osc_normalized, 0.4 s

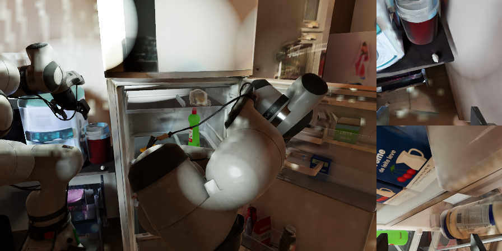R 245 -507 515, 79 5 -62, -54 -43 -72, 89. L 352 303 518, 50 -1 -87, 0 -100 2, 89. Camera -643 -238 812, 95 4 -30, 5 -100 0

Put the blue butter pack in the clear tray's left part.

[-0.258, -0.214, -0.090, -0.400, 0.012, 0.136, -1.00, 0.000, 0.000, 0.000, 0.000, 0.000, 0.000, -0.99]
